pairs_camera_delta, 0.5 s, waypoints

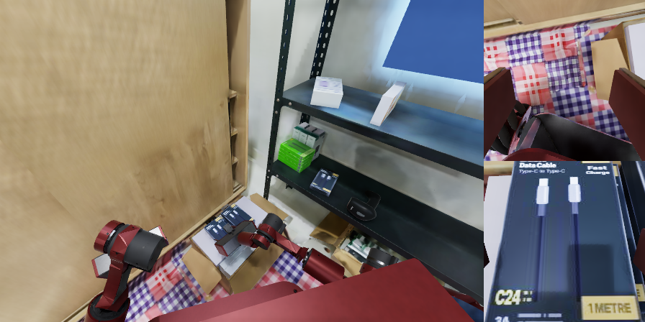R -73 326 868, -47 24 85, 73 -43 53, 92. L -302 295 605, -20 54 82, 82 -37 44, 59. Base. Head -14 40. Camera 1087, 0 -77 -64

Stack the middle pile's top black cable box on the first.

R: position x=+0 y=+13 z=+11 rotation rx=-0.2 ry=+0.2 rz=-0.1 | L: position x=+0 y=+0 z=+0 grip=+1 | base forward=+0 left=+0 turn_left=+0.0 | head pan=+0.1 tilt=-0.1
